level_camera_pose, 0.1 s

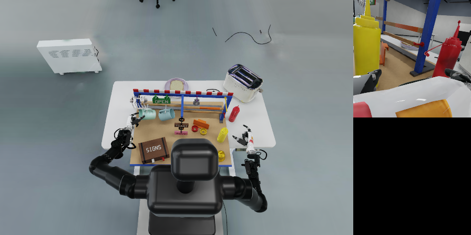R 428 1197 601, -71 -4 71, 70 -18 69, 95, tips -47 91 189, -47 207 191, -51 123 149, -71 125 142, -93 128 136. L -241 1170 708, 74 -12 66, -47 60 64, 88, tips -1 112 174, -4 221 178, 17 140 131, 32 150 122, 53 158 115. Camera 1299, 0 86 51, 100 0 0
R607799400429496571570482569095t500500500i500500500m500500500r500500500l500500500 L440793427574488566453560564088t500500500i500500500m500500500r500500500l500500500

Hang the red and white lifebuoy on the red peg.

R604797397424499565564475573051t501516501i497480507 L435793422574488566453560564093t500501500
